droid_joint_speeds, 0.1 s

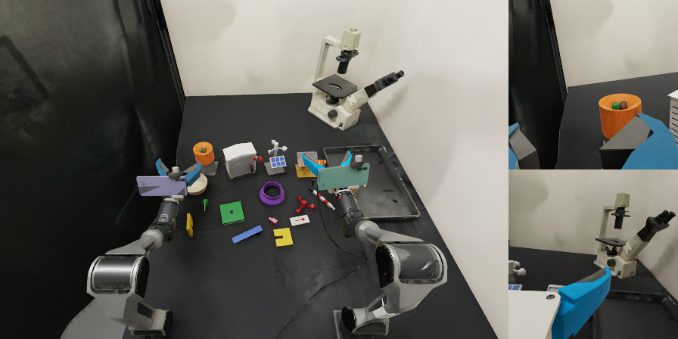R joints 1 91 -34 -5 -56 137, 528 -264 215, 100 9 -3, 9 -100 4, 151. L joints 2 95 -35 3 -52 139, 511 279 184, 100 -2 3, -2 -99 -12, 151. Camera -112 -6 858, 66 1 -75, 1 -100 -1

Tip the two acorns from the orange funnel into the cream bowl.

[0.00, 0.00, 0.00, 0.00, 0.00, 0.00, 0.00, -0.07, 0.17, -0.22, 0.02, 0.21, -0.13, 0.26]
